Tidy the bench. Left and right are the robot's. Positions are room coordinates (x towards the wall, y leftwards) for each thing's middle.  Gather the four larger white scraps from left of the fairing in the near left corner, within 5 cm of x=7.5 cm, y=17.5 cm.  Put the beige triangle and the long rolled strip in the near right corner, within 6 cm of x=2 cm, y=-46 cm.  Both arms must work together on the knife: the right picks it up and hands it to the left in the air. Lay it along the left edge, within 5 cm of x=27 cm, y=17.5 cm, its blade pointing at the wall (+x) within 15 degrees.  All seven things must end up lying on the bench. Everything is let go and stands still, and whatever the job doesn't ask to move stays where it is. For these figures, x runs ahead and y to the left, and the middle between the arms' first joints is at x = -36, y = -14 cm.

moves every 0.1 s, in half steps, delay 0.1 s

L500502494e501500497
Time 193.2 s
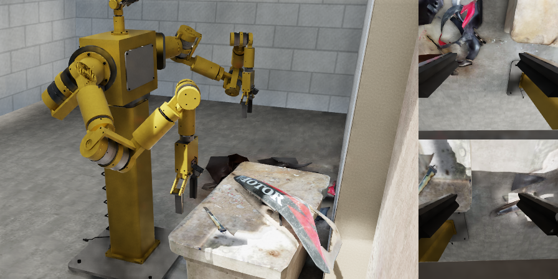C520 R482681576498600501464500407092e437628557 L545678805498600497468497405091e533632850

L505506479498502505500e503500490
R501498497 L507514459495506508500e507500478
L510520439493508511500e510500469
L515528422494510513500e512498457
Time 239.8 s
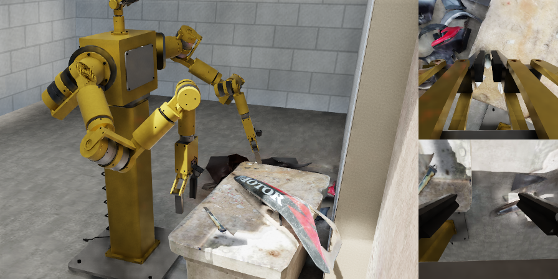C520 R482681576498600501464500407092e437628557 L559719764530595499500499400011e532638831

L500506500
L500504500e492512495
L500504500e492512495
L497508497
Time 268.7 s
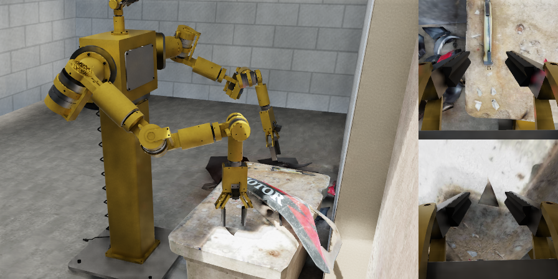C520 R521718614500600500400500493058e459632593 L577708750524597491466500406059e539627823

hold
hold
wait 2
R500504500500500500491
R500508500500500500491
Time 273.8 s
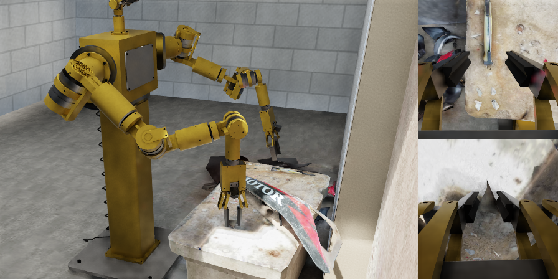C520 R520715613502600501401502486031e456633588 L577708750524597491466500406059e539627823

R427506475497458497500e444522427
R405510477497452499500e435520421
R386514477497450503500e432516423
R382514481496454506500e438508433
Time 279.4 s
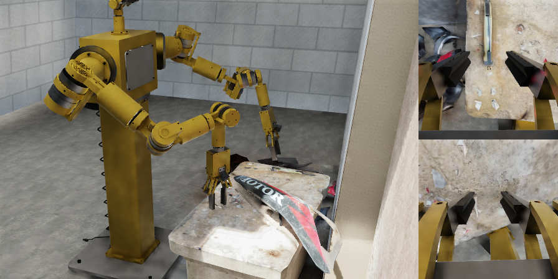C520 R508719655500600501423500437045e459636608 L577708750524597491466500406059e539627823

R501494533e506490530
R498498507
hold
hold
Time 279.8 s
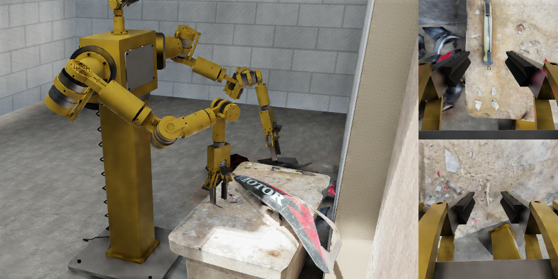C520 R508718662500600501424501435045e461634615 L577708750524597491466500406059e539627823

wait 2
R500504500500500500481
R500508500500500500481
R500510500498500501487
R500510500
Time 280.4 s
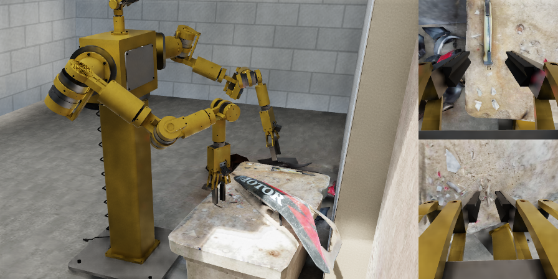C520 R509718662500600500424501435025e461634615 L577708750524597491466500406059e539627823

R499508503
R498508501
R498506501
R498506501
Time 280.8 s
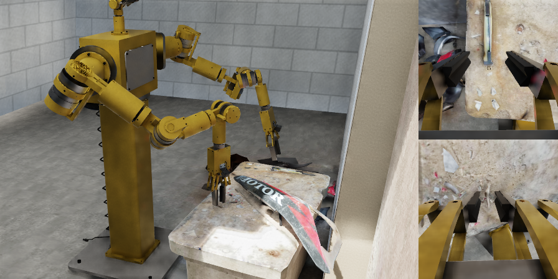C520 R509720662500600500424500436025e460634616 L577708750524597491466500406059e539627823

R500506500
R500506500
R498506501
R498504501
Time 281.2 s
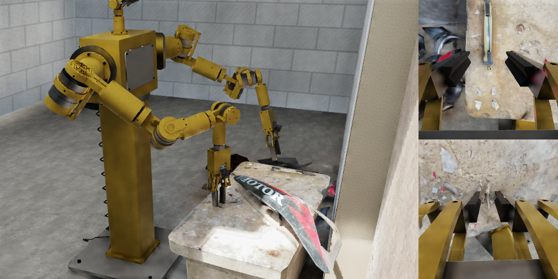C520 R509721662500600500423500436025e460635616 L577708750524597491466500406059e539627823

R498504501
R500504500
R500506500
R500506500
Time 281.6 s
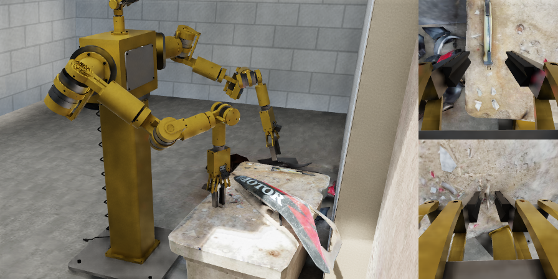C520 R509722662500600500423500436025e460635616 L577708750524597491466500406059e539627823

R498506501
R498506501
hold
hold
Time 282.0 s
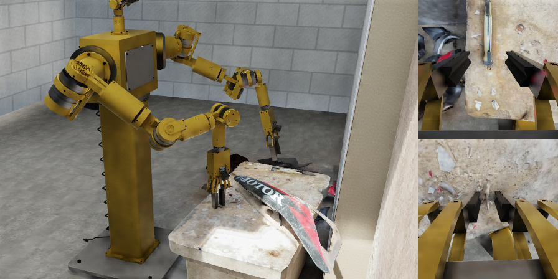C520 R508723662500600500423500436025e460635616 L577708750524597491466500406059e539627823

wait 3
R500500500500500500495
R500500500500500500495
R499500498500500500492
R500500500500500500492
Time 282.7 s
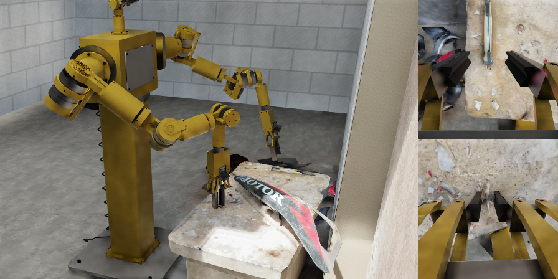C520 R508723662500600500424500436020e460636616 L577708750524597491466500406059e539627823

R500500500500500500492
R500498500500500500493
R502500499500500500495
R500500500500500500495
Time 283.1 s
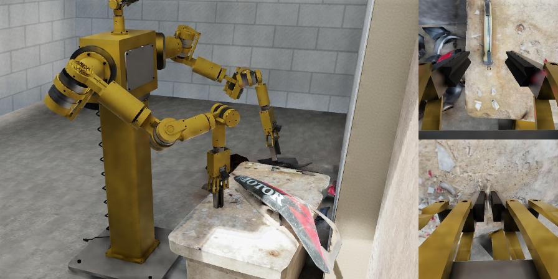C520 R508723662500600500424500435009e460636616 L577708750524597491466500406059e539627823

R500500500500500500495
R502500499500500500495
R500500500500500500495
R500488500500500500506
R500476500
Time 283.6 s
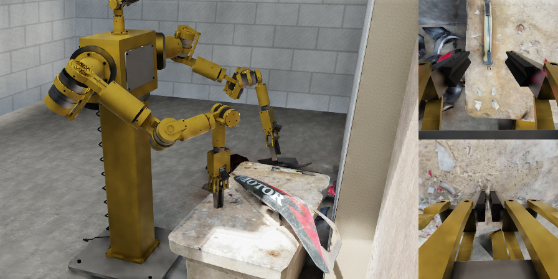C520 R508723662500600500424500435008e460635616 L577708750524597491466500406059e539627823

R500470500
R503470501
R504470499
R502482499
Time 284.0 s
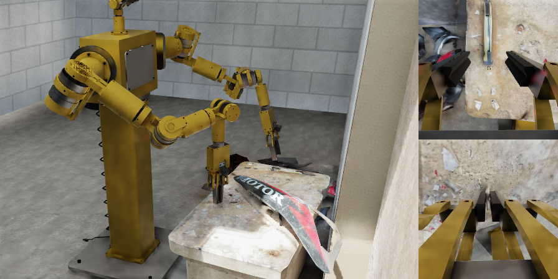C520 R508718662500600500424499435008e461634616 L577708750524597491466500406059e539627823

R502494499
hold
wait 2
R499502492502502499500e498504490
R492504471e492514465
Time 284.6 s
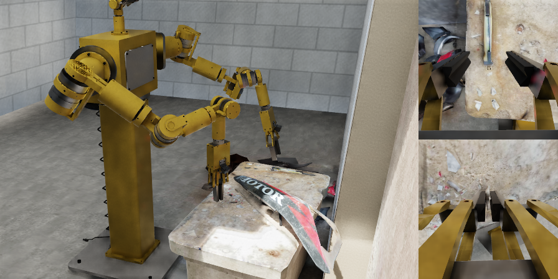C520 R508716662500600500424500435008e461633614 L577708750524597491466500406059e539627823

R481508441504504501500e481524435
R467510414504504501500e469530407
R451512392e456532388
R436512383e445526384
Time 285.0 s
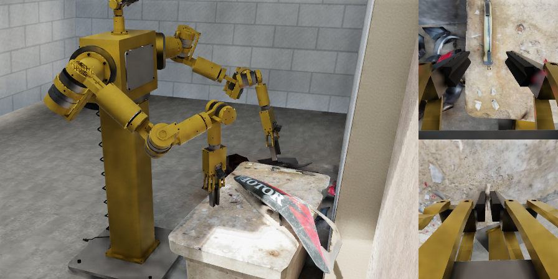C520 R503716650500600503423502436008e456638601 L577708750524597491466500406059e539627823

R424510385496500499500e440520386
R422506394e441510400
R432504416494498502500e450504420
R456504443e468500452
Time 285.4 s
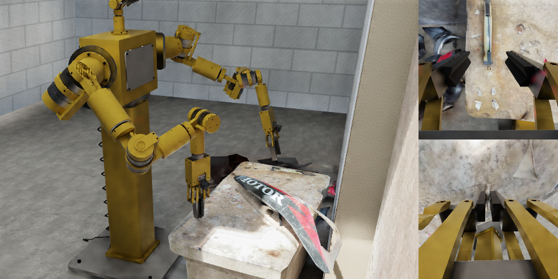C520 R488717629501600502423502436008e446641581 L577708750524597491466500406059e539627823

R483500476e486500479
R495500493
hold
hold
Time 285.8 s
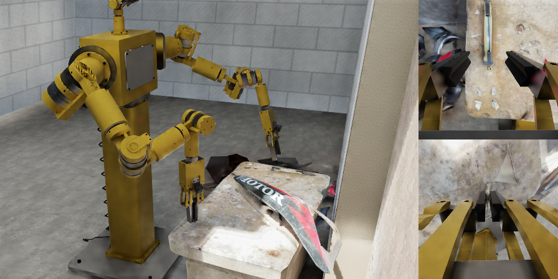C520 R484718625500600500424500436008e442641576 L577708750524597491466500406059e539627823

hold
R500504500
R500508500
R499510498
R499508498
R499508498
R498508501
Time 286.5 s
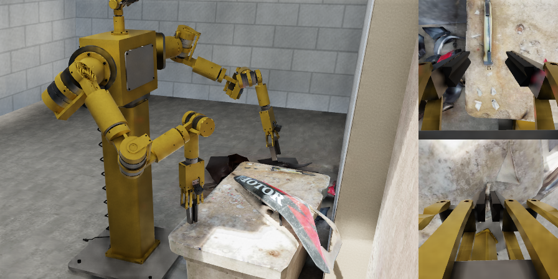C520 R484719625500600501423500436008e442642576 L577708750524597491466500406059e539627823

R498506501
R500506500
R500506500
R500504500
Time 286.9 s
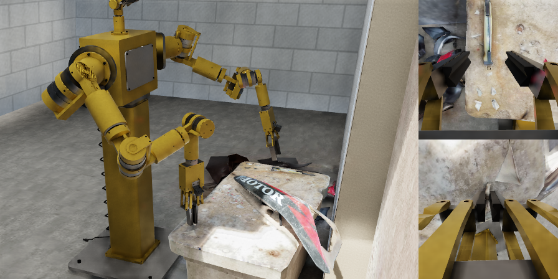C520 R484720625500600501423500436008e441642576 L577708750524597491466500406059e539627823

R500504500
R500506500
R500506500
R497504499
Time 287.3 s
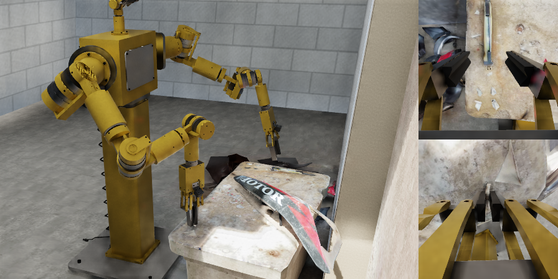C520 R484721625500600501423500436008e441642576 L577708750524597491466500406059e539627823

R498504501
R500506500
R500506500
hold
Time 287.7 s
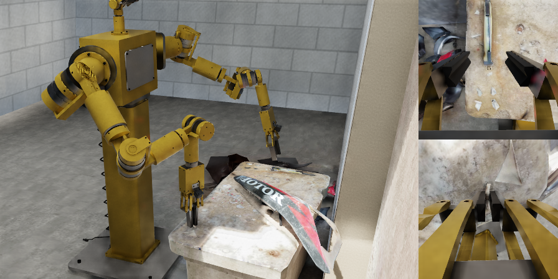C520 R484722625500600501423500436008e441643576 L577708750524597491466500406059e539627823

hold
hold
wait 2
R500500500498500501523
R500500500497500499523
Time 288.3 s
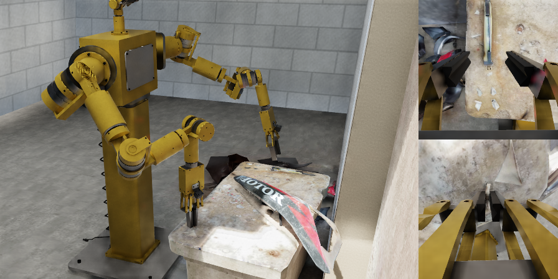C520 R484723624500600500423500436010e441643576 L577708750524597491466500406059e539627823

R501498502500500500516
hold
R499488498
R500476500
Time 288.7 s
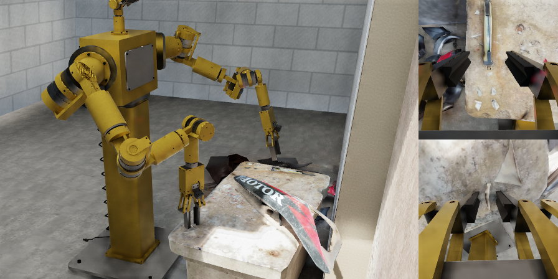C520 R484723624499600500423499436029e441643576 L577708750524597491466500406059e539627823

R503470501
R502468499
R502470499
R504470499
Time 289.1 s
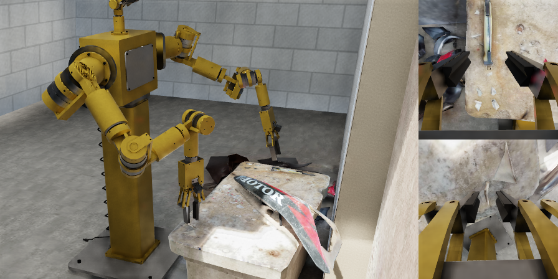C520 R483717624499600500423499436029e443641576 L577708750524597491466500406059e539627823

R504470501
R504472501
R503484501
R502494499
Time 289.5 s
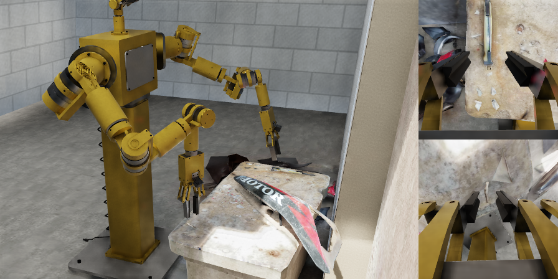C520 R484712624499600500423499436029e445639576 L577708750524597491466500406059e539627823

hold
hold
hold
hold
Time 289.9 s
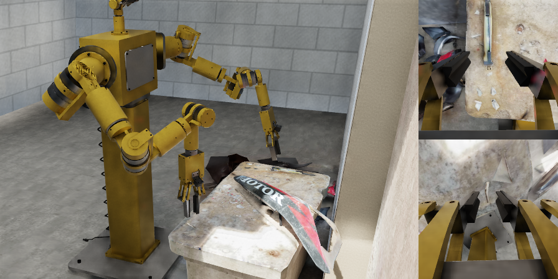C520 R484711624499600500423499436029e445639576 L577708750524597491466500406059e539627823

hold
hold
hold
hold
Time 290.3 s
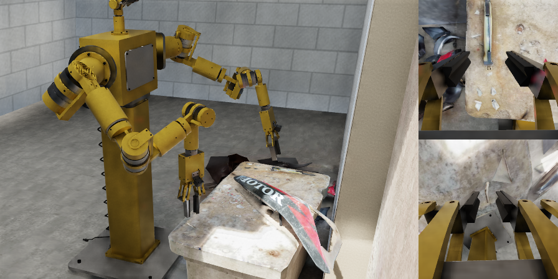C520 R484711624499600500423499436029e445639576 L577708750524597491466500406059e539627823

hold
hold
hold
hold
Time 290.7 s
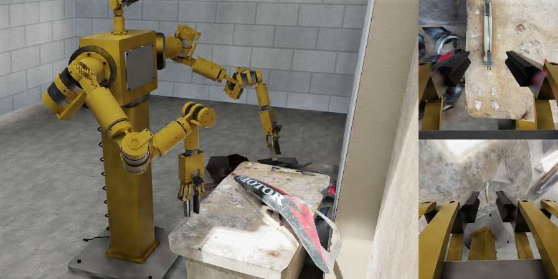C520 R484711624499600500423499436029e445639576 L577708750524597491466500406059e539627823

done
